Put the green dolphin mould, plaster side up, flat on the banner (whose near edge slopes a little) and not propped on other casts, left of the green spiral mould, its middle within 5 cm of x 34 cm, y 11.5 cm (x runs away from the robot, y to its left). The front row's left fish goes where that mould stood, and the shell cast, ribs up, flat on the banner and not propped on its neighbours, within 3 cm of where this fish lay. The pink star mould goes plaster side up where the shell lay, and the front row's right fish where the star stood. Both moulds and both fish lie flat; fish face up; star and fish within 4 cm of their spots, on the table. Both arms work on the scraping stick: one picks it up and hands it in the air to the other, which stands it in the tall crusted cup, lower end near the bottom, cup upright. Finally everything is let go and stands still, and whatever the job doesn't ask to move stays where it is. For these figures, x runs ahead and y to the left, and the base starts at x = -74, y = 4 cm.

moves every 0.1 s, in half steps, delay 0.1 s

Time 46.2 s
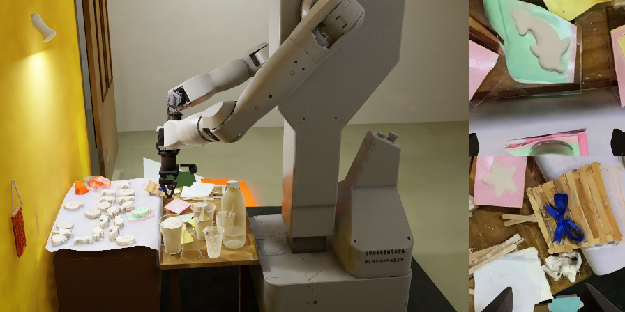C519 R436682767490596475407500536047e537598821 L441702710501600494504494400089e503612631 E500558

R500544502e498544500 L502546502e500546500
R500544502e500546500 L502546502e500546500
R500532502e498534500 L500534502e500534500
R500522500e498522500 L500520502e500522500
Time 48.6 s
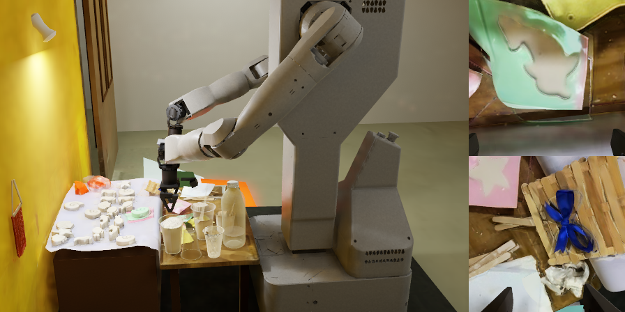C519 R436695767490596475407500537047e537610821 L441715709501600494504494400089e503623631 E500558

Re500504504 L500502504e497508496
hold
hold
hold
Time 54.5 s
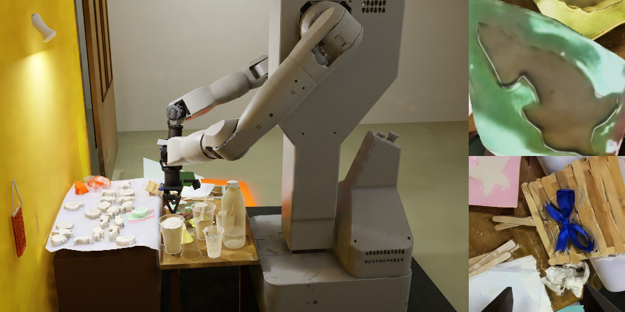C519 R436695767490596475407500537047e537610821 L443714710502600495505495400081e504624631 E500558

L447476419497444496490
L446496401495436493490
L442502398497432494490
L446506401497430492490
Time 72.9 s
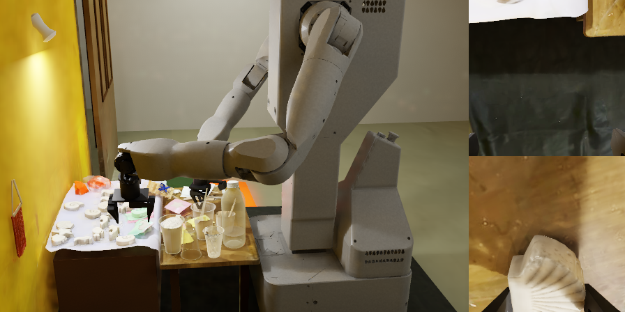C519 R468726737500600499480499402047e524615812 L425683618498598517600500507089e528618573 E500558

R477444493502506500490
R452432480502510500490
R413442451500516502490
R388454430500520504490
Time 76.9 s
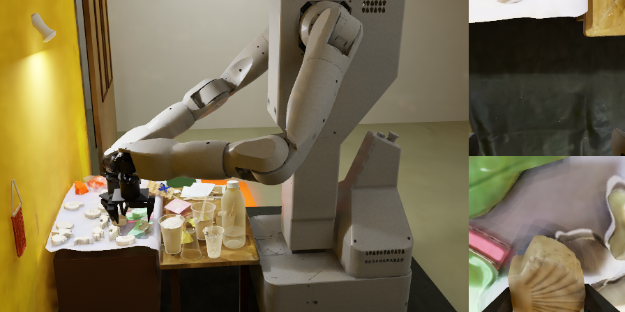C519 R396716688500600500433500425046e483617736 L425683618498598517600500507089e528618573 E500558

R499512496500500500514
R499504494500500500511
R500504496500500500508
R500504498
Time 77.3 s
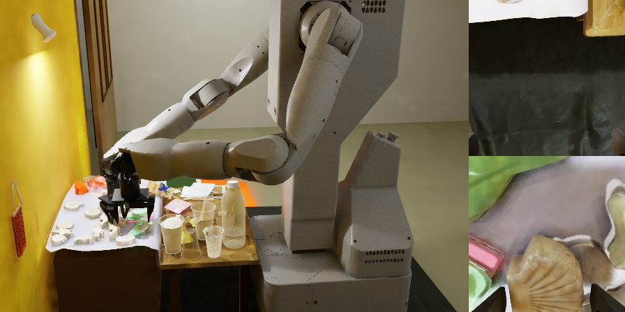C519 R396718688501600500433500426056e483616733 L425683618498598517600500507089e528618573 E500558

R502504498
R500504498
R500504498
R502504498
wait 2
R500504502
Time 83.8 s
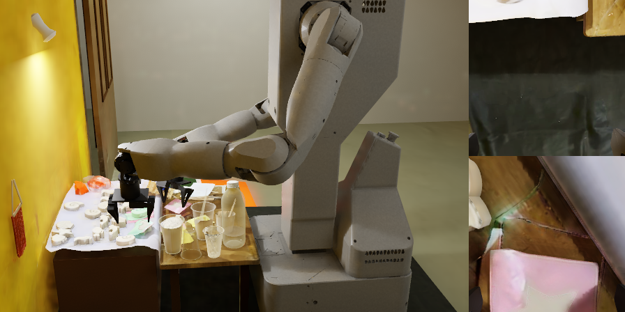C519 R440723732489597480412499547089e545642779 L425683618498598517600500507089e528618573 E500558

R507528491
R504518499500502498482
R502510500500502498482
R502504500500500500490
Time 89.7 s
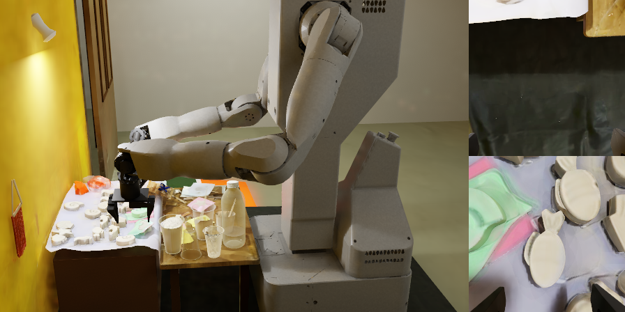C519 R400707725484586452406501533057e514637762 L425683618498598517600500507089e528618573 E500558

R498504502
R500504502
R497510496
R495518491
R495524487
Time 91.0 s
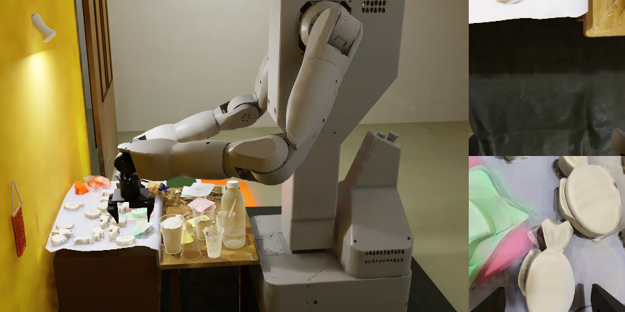C519 R399717721484586452406501534057e510636756 L425683618498598517600500507089e528618573 E500558

R495518491
R495510493502500502469
R497504496502500502469
R498502498500500500481
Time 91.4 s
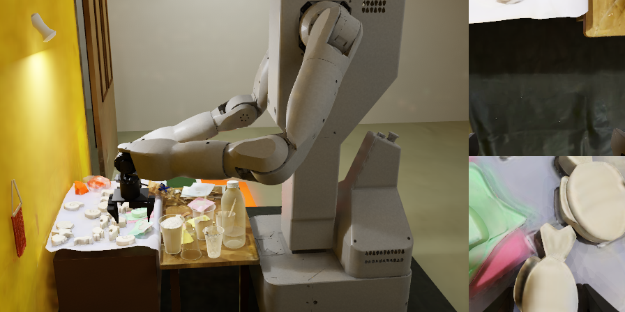C519 R398720720484586452406501534041e509636754 L425683618498598517600500507089e528618573 E500558

R500502498500500500490
R500502498500500500490
R502504498500500500490
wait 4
R500474500
R500448500
R523438509500486500490
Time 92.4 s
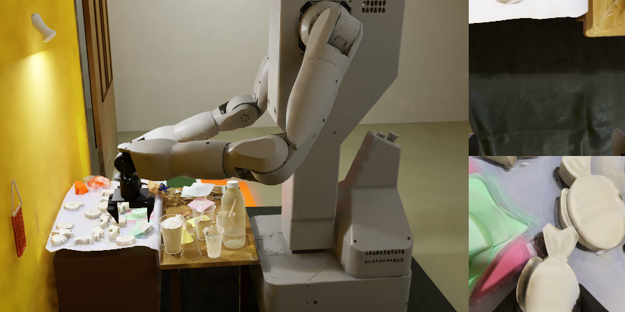C519 R398716718484586452406500533037e510636755 L425683618498598517600500507089e528618573 E500558

R545446526500472500490
R582472542502454500490
R609496548502442500490
R623514547502436498490
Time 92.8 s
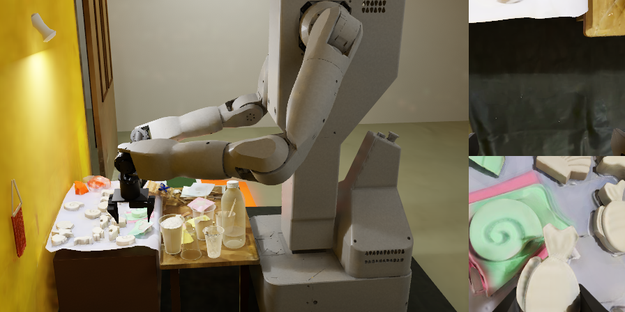C519 R408705720495586449400499509037e516637765 L425683618498598517600500507089e528618573 E500558

R621520547502438498490
R608522543502438500490
R598526538502438500490
R584538534502440500490
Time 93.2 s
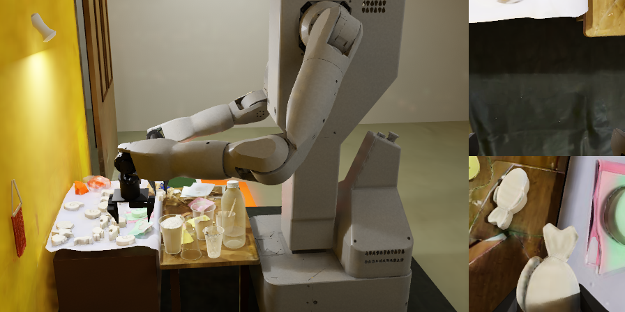C519 R432710727518586452407500464037e524637777 L425683618498598517600500507089e528618573 E500558

R575546531502444500490e499484540
R546560522502468498490e492490519
R513564522502492498490
R492554519
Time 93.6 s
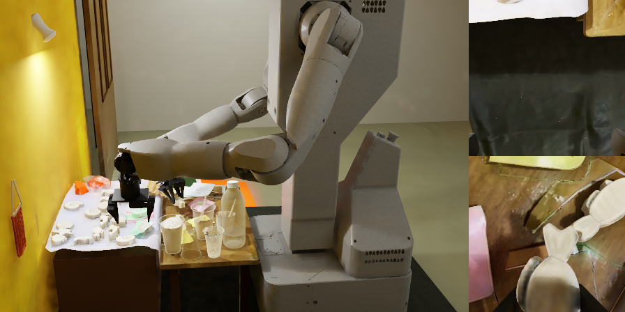C519 R446720731532586461422501437037e525635782 L425683618498598517600500507089e528618573 E500558

R494544501
R499532492
R499524492
R498512500
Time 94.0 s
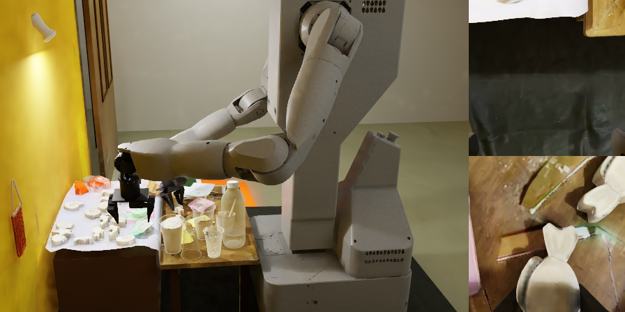C519 R445728732532586461422501438037e523636779 L425683618498598517600500507089e528618573 E500558

R496504502
R498502504
hold
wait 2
R498502502500500502514
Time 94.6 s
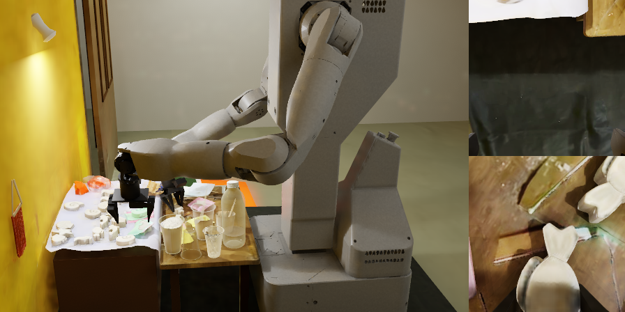C519 R445729732532586461422501438037e523636778 L425683618498598517600500507089e528618573 E500558

R500502502500500500514
R502502500500500500511
hold
hold
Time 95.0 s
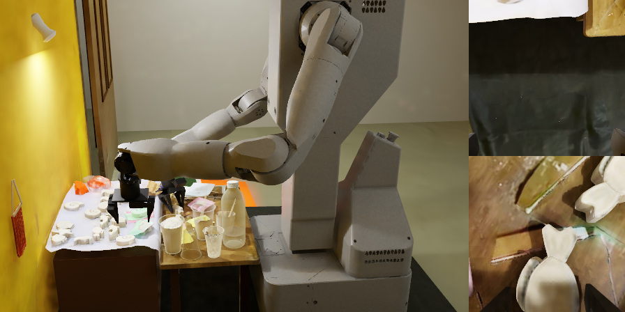C519 R444728731531586461422500438049e523636778 L425683618498598517600500507089e528618573 E500558

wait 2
R500478500
R500452500
R501424510
R505416525
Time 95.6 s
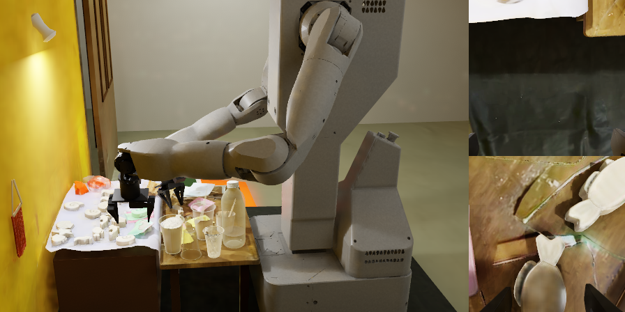C519 R444721730531586460422499438049e524635781 L425683618498598517600500507089e528618573 E500558

R514420538
R519428545e517466577
R518452536e508468565
R510468531
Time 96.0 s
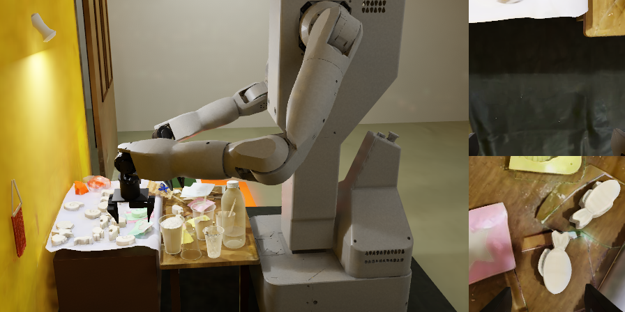C519 R446705735531586459422499438049e528631791 L425683618498598517600500507089e528618573 E500558

R502486520
R506498503
R506506499
R506506499
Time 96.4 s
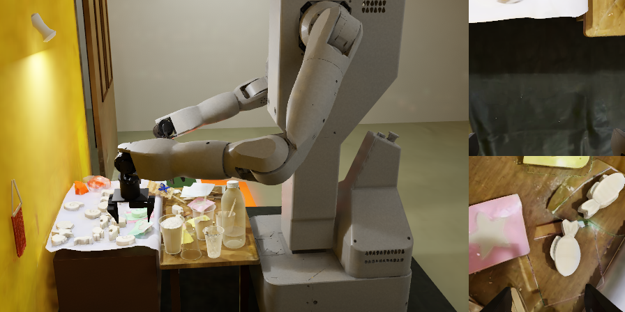C519 R446702739530587461422499438049e528628797 L425683618498598517600500507089e528618573 E500558

R502504498
hold
hold
hold
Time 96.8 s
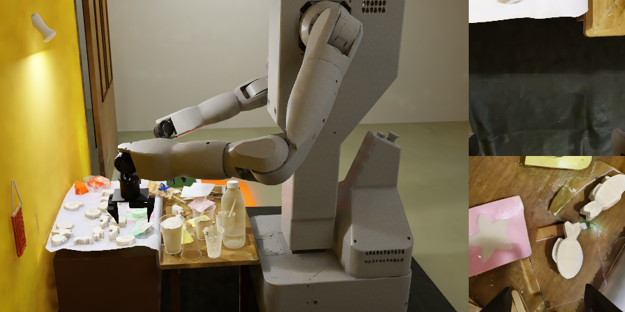C519 R447702739531587461422500438049e528628797 L425683618498598517600500507089e528618573 E500558

hold
hold
hold
hold
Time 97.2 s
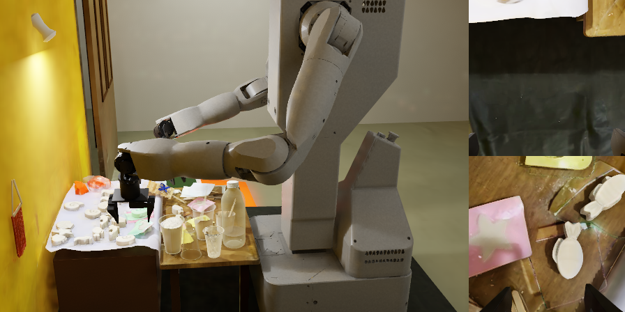C519 R447702739531587461422500438049e528628797 L425683618498598517600500507089e528618573 E500558

hold
hold
hold
hold
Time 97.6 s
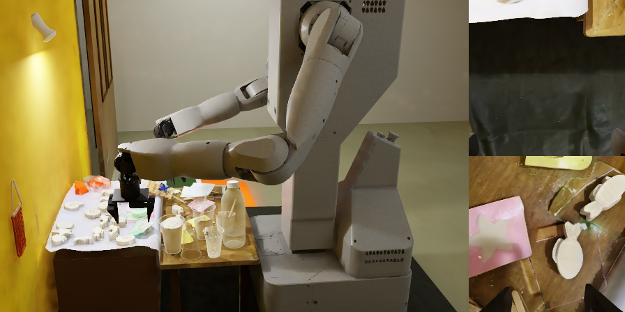C519 R447702739531587461422500438049e528628797 L425683618498598517600500507089e528618573 E500558

hold
hold
hold
hold
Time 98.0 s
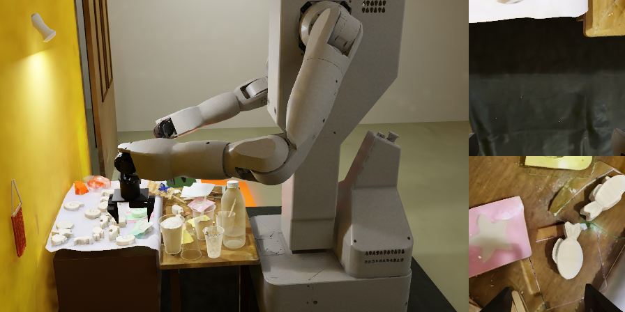C519 R447702739531587461422500438049e528628797 L425683618498598517600500507089e528618573 E500558

done
